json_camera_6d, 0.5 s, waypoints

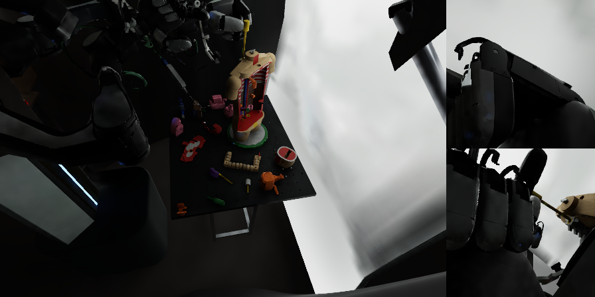R -62 -262 489, 83 54 15, -54 84 -8, 52, tips 50 118 76, 54 42 81, 28 80 14, 41 79 -2, 54 79 -14. L 53 -331 595, 51 20 -84, 79 -49 37, 7, tips 39 -88 70, 38 -53 73, 23 -73 15, 37 -72 0, 53 -72 -12. Camera 630, -2 -65 -76
{"right": {"position": [-0.062, -0.262, 0.489], "rotation": [0.168, 0.018, -0.986, -0.540, 0.838, -0.077], "gripper": 0.052, "thumb": [0.050, 0.118, 0.076], "index": [0.054, 0.042, 0.081], "middle": [0.028, 0.080, 0.014], "ring": [0.041, 0.079, -0.002], "little": [0.054, 0.079, -0.014]}, "left": {"position": [0.053, -0.331, 0.595], "rotation": [0.337, 0.852, 0.401, 0.794, -0.486, 0.365], "gripper": 0.007, "thumb": [0.039, -0.088, 0.070], "index": [0.038, -0.053, 0.073], "middle": [0.023, -0.073, 0.015], "ring": [0.037, -0.072, 0.000], "little": [0.053, -0.072, -0.012]}}

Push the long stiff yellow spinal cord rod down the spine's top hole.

{"right": {"position": [-0.062, -0.262, 0.489], "rotation": [0.169, 0.018, -0.985, -0.540, 0.838, -0.078], "gripper": 0.058, "thumb": [0.050, 0.117, 0.076], "index": [0.054, 0.043, 0.081], "middle": [0.028, 0.080, 0.014], "ring": [0.041, 0.079, -0.002], "little": [0.054, 0.079, -0.014]}, "left": {"position": [0.053, -0.331, 0.597], "rotation": [0.360, 0.838, 0.410, 0.793, -0.506, 0.339], "gripper": 0.000, "thumb": [0.039, -0.089, 0.070], "index": [0.038, -0.053, 0.074], "middle": [0.023, -0.073, 0.015], "ring": [0.037, -0.072, 0.000], "little": [0.053, -0.072, -0.012]}}
